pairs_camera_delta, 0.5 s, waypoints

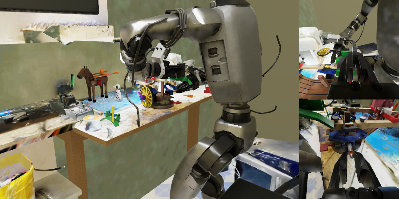R 114 -37 1005, -83 47 -29, -44 -25 86, 13. L 106 -110 878, 81 -9 58, 58 24 -78, 6. Camera 302, 0 -96 -29

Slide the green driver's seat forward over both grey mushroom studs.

R: position x=+0 y=+0 z=+0 rotation rx=+0.0 ry=+0.1 rz=+0.1 grip=+1 | L: position x=-1 y=+8 z=+3 rotation rx=-0.7 ry=+0.0 rz=-0.1 grip=-6
